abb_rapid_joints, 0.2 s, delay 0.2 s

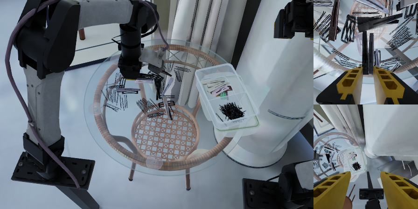R joints 16 78 99 -85 9 13, 275 -255 309, 46 -2 -89, 2 -100 3, 60. L joints -28 116 87 -65 0 61, 323 144 57, -5 3 -100, -100 -3 5, 19. Camera -199 1 695, 54 7 -84, 12 -99 0
T_ROB_R: MoveAbsJ [16.3,78.4,99.1,-85.0,8.8,13.2], vmax, fine, tool0;
T_ROB_R: g_MoveTo 60.5;
T_ROB_L: MoveAbsJ [-27.5,115.7,87.2,-65.3,0.1,60.9], vmax, fine, tool0;
T_ROB_L: g_MoveTo 18.6;

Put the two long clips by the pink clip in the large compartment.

T_ROB_R: g_MoveTo 60.1;
T_ROB_L: MoveAbsJ [-27.8,114.3,89.4,-66.0,0.3,60.1], vmax, fine, tool0;
T_ROB_L: g_MoveTo 15.3;
